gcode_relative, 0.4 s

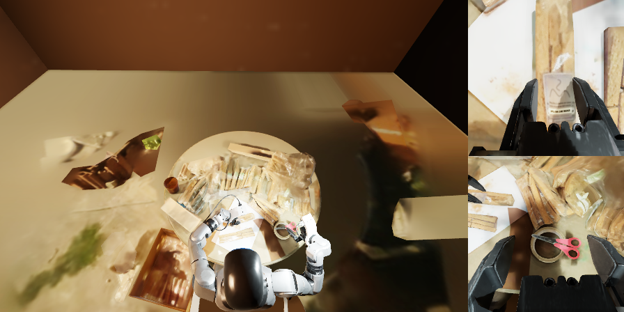R 241 -276 186, 73 32 -60, 38 -92 -3, 84. L 336 -8 23, 15 -53 -83, -96 -27 0, 38. Camera -64 55 1100, 63 -4 -77, -4 -100 2

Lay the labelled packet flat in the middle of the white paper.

T2 G91 G1 X0.3 Y0.1 Z-0.2 A0.0 B0.0 C0.0 S22.3
